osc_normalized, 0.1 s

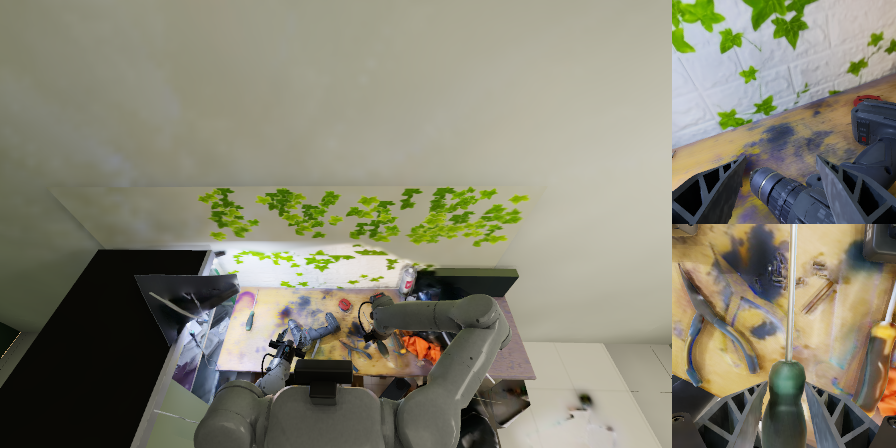R 343 -165 104, 4 3 -100, 45 -89 -1, 26. L 363 168 119, 93 -13 -34, -22 -94 -25, 49. Camera -103 -43 1277, 67 4 -74, 3 -100 -3

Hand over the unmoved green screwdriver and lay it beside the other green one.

[0.067, 0.142, 0.029, 0.042, -0.048, -0.155, 1.00, -0.028, -0.131, 0.019, 0.029, -0.046, -0.031, -0.26]
